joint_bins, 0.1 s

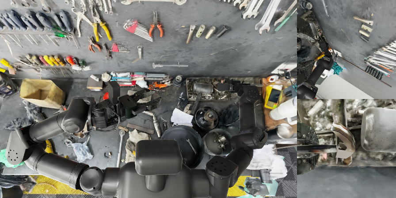R joints -45 -45 33 -47 36 -12 50, 612 -512 65, 49 0 -87, 87 -1 49, 18. L joints 98 107 132 -144 145 27 29, 339 -9 540, 45 -85 -29, -74 -53 41, 45. Camera 55 19 1273, 34 1 -94, 1 -100 -1

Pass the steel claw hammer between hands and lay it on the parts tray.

127 129 129 131 129 127 127 0 128 128 128 128 128 128 128 120
